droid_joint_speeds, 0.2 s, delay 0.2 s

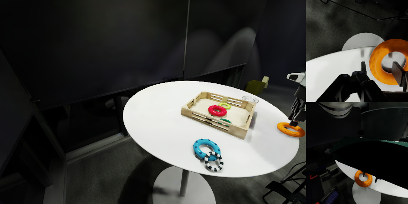R joints -19 1 -10 -155 -5 156 -44, 361 -195 39, 0 -1 -100, -35 94 -1, 47. Camera 279 552 403, 77 -42 -48, -49 -87 -4

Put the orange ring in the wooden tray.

[0.00, 0.08, 0.01, -0.01, 0.02, 0.09, -0.01, 0.47]
